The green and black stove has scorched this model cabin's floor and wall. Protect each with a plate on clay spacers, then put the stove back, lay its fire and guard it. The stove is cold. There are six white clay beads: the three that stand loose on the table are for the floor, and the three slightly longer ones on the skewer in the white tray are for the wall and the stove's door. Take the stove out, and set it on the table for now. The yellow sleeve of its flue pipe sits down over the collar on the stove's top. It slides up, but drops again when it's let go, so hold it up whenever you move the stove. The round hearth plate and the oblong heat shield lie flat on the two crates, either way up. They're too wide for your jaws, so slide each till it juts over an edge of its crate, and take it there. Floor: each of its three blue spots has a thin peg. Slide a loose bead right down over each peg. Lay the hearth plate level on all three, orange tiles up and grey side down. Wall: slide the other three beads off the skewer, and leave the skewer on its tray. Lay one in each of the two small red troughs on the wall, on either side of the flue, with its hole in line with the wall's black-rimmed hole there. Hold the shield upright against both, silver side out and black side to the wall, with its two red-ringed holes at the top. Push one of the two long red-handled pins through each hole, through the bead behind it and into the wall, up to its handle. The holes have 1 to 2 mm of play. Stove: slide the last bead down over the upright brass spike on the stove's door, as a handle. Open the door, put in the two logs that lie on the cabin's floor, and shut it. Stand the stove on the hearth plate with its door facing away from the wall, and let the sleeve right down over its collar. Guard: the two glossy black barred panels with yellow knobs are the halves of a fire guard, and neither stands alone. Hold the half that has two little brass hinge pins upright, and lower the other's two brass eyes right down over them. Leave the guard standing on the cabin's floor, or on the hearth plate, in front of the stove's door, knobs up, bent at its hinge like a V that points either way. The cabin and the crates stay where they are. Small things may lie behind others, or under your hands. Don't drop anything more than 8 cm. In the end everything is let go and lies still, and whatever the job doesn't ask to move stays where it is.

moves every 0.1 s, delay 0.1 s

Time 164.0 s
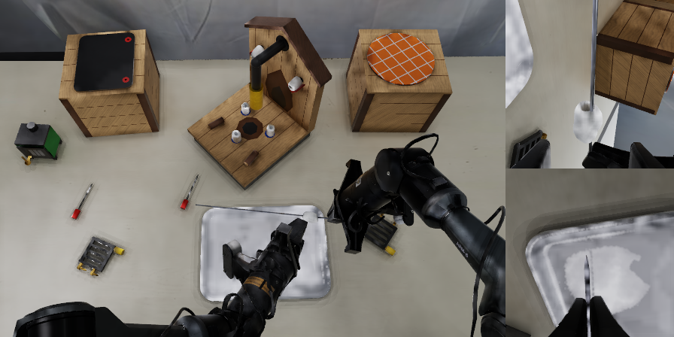C563 R537688317473596502488499401001 L521684311550536579503408540039

L502500501
L502501501
L502501501
hold
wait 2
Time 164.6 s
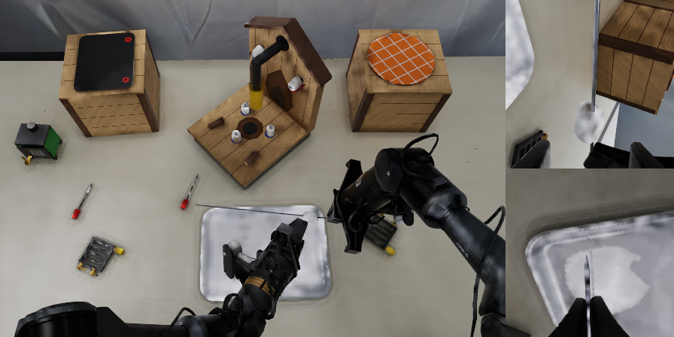C563 R537688317473596502488499401001 L521685311550536579503408540040

hold
hold
hold
hold
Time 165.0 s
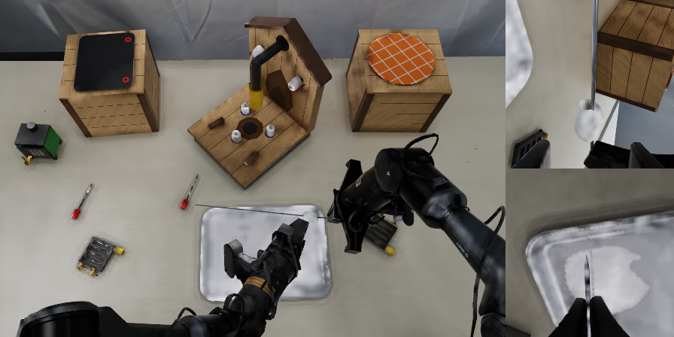C563 R537688317473596502488499401001 L522685311551535579504408539040

hold
L503502505
L506505511
L510506516500499500500
L512507519500498499500
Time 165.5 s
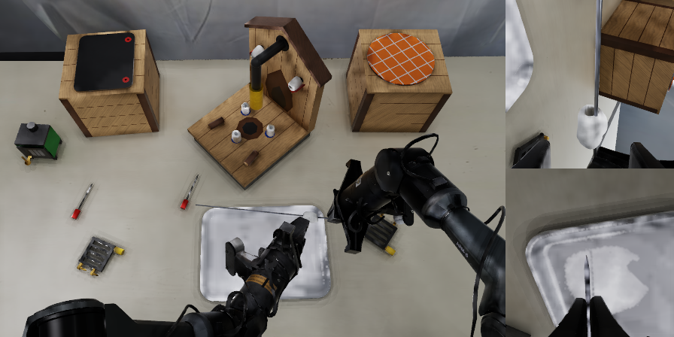C563 R537688317473596502488499401001 L523686314550535579504408538040

L511506515
L509506512
L507503508
L506502506
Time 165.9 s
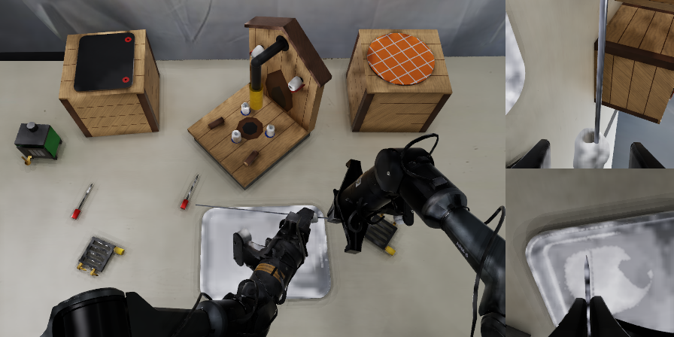C563 R537688317473596502488499401001 L525689318549534580503408538040

L505501503
L504501501
L503501500
L503501500
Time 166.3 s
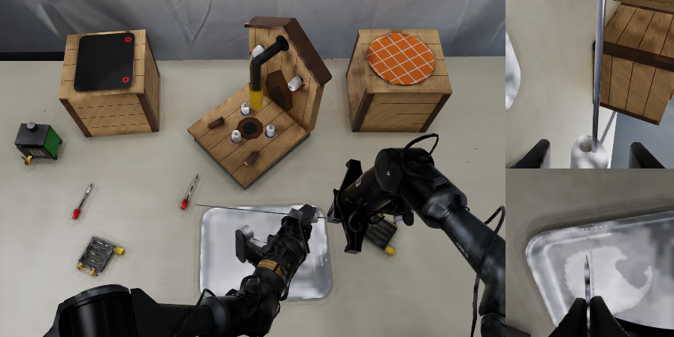C563 R537688317473596502488499401001 L526689319549534580503407538040

L503501500
L502500499
L502500499
L502500499
L502501499
L502500499
L502501499
L502501499
L502500499
L502500499499501500495
L502501499499501500495
L502501499499500500492
L502501500499500500492
L502500500499500500492
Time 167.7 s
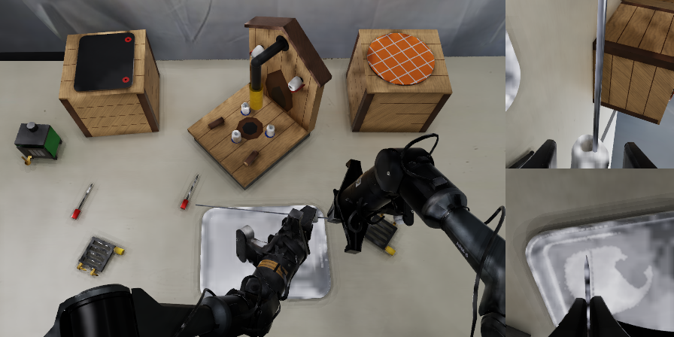C563 R537688317473596502488499401001 L526689319549534580503407538030

L501500500499500500492
L501500500499500500492
L501500500499500500492
L501500499499500500492
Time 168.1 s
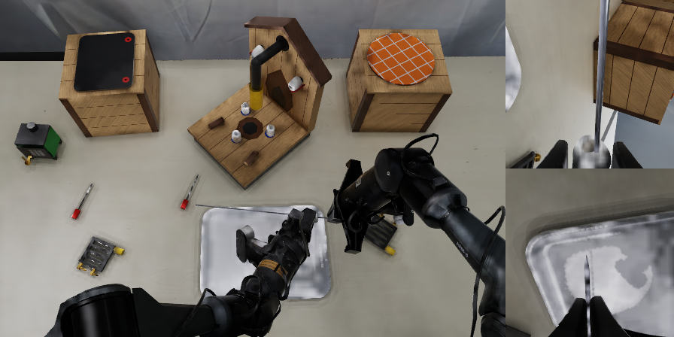C563 R538688317473596502488499401001 L526689319549534580503407538019

L501500499499500500492
L501500500499500500495
L501500500499500500495
L492500501499500500506
